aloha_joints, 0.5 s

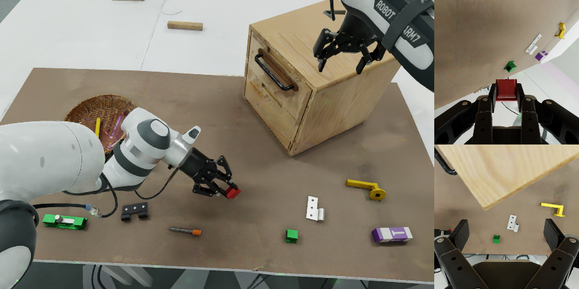R joints -9 5 18 -81 0 86 11, 560 -271 387, 2 3 -100, -1 -100 -3, 88. L joints -22 5 -7 -133 -71 115 1, 369 -23 103, -33 -79 -52, 45 -62 64, 32. Camera -2 -3 862, 57 3 -82, 5 -100 0
[-0.383, 0.090, -0.123, -2.318, -1.237, 2.010, 0.017, 0.36, -0.163, 0.085, 0.321, -1.405, 0.008, 1.498, 0.188, 1.00]

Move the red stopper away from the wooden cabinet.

[-0.405, 0.159, -0.142, -2.324, -1.278, 1.958, -0.385, 0.24, -0.163, 0.085, 0.321, -1.405, 0.008, 1.498, 0.188, 1.00]
